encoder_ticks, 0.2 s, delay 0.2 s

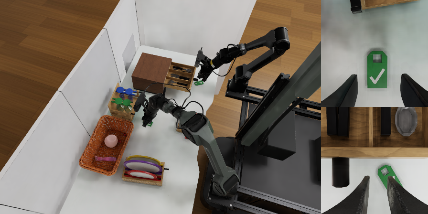R joints 6 65 -20 -9 24 14, 224 -295 105, 43 0 -90, 1 -100 0, 18. L joints -35 131 -100 11 49 -33, 439 50 60, 25 -2 -97, -10 -100 0, 48. Camera 206 568 1107, 15 -50 -85, -96 -29 0
2119,2785,1823,1946,2325,2209,18,1649,3542,906,2178,2608,1667,48

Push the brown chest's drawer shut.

2103,2898,1745,1943,2283,2206,17,1649,3542,906,2178,2608,1667,48
